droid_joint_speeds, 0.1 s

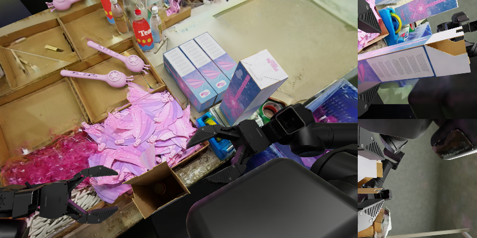R joints 42 -71 -1 -153 -51 -22 32, 183 -5 400, 4 96 27, 100 -4 0, 72. L joints 40 86 20 -112 53 -30 -80, 229 205 242, -33 -88 -36, -89 41 -19, 85. Camera 156 53 780, 32 -17 -93, -46 -89 0

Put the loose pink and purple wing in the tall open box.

[0.09, 0.02, 0.03, 0.09, 0.16, 0.00, 0.01, 0.33, 0.59, 1.23, 0.13, 0.56, 0.28, -0.94, 0.17, 0.21]
